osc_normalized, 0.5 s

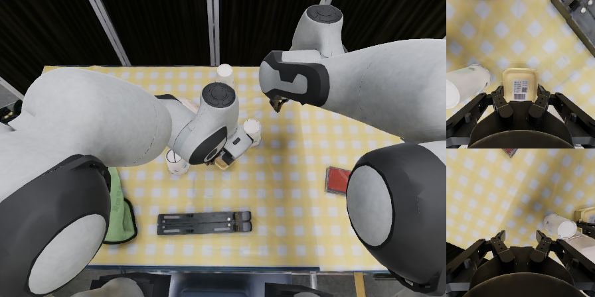R 592 -187 112, -1 0 -100, -54 84 1, 72. L 444 9 36, 0 0 -100, -74 67 0, 70. Camera 128 -24 841, 38 3 -92, 7 -100 -1

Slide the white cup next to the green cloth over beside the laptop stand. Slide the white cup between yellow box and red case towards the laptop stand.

[-0.029, 0.121, -0.001, 0.000, 0.001, -0.017, -0.69, -0.004, 0.152, 0.414, -0.003, 0.001, 0.037, -0.97]
